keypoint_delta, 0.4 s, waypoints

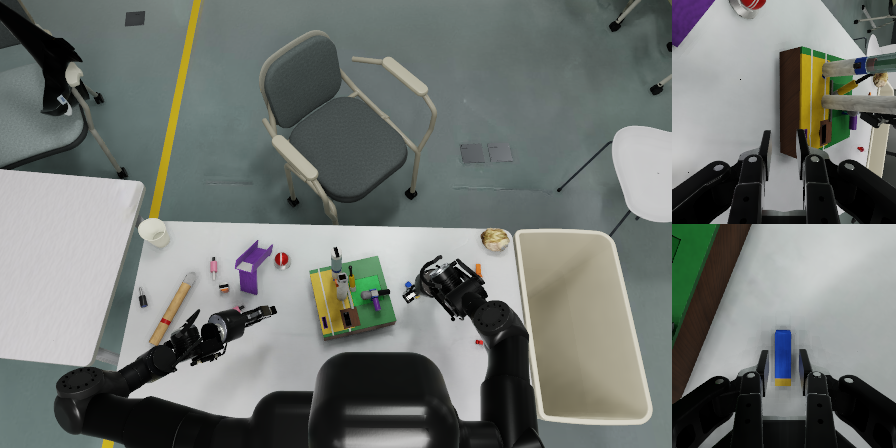R 227 1339 391, -15 97 21, 79 0 61, 30. L -181 1229 292, 60 69 40, 70 -70 16, 24. Camera 1372, 0 91 41, 100 0 0

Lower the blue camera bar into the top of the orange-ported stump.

R496517503495500498502500504 L500500500503496501497503499
